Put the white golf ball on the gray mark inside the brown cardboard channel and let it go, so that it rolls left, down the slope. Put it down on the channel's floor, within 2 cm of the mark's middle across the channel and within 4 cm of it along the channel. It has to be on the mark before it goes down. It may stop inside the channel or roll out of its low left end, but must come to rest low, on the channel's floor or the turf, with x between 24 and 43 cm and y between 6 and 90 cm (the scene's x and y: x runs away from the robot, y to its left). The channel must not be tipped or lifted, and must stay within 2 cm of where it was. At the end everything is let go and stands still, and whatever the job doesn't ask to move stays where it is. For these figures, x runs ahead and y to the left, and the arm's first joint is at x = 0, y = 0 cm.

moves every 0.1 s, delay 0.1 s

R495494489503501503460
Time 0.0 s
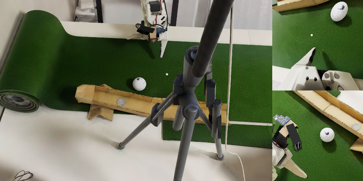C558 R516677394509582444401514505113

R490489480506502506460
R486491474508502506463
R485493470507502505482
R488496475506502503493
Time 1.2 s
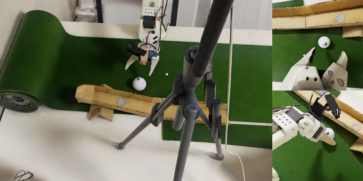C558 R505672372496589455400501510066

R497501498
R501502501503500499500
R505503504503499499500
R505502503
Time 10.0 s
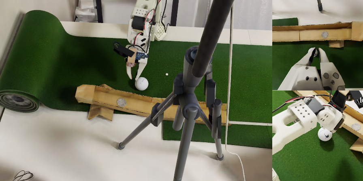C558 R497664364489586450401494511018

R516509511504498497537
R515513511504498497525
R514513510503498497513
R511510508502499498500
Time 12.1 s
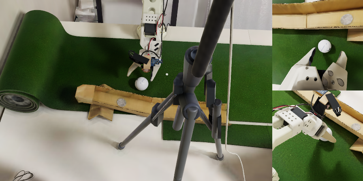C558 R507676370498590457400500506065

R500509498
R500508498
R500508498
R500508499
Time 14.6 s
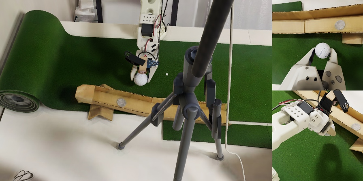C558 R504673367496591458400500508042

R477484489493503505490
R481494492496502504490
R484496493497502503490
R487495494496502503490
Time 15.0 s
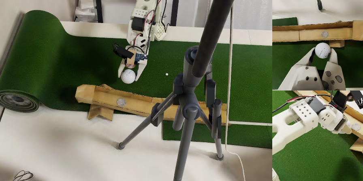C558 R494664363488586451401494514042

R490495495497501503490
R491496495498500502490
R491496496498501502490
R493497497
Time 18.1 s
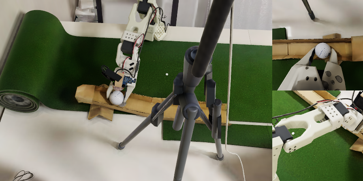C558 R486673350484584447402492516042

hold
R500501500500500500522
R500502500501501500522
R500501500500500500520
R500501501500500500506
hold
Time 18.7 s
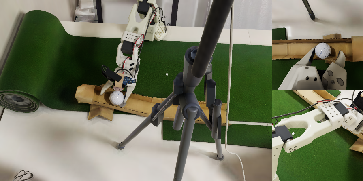C558 R486673350484583447402492516062

hold
hold
R506480503500499500500
R513460506500497500500
R519455518499495500500
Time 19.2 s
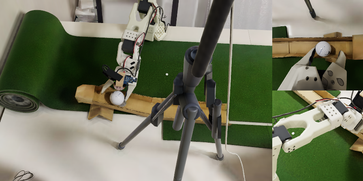C558 R488670351486585449401492514062

R523463531500495500500
R512483522501498500500
R499495505500501500500
R496500500
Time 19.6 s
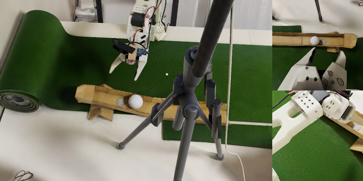C558 R494657358488583445401491509062

hold
hold
hold
hold
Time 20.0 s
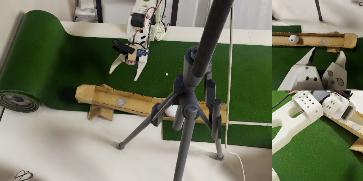C558 R494657358488583446401491509062

hold
hold
hold
hold
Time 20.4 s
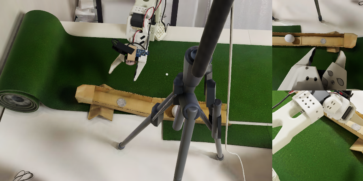C558 R494657358488583446401491510062

hold
hold
hold
hold
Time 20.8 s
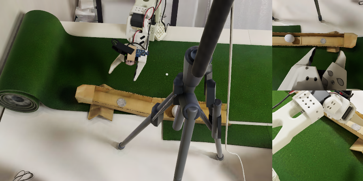C558 R494657358488583446401491510062

hold
hold
hold
hold
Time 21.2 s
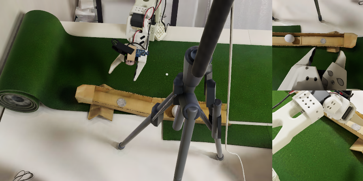C558 R494657358488583446401492510062

hold
hold
hold
hold
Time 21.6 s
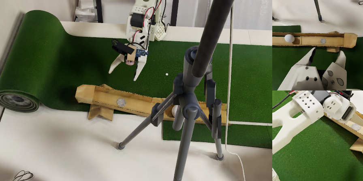C558 R494657358488583446401492510062

done
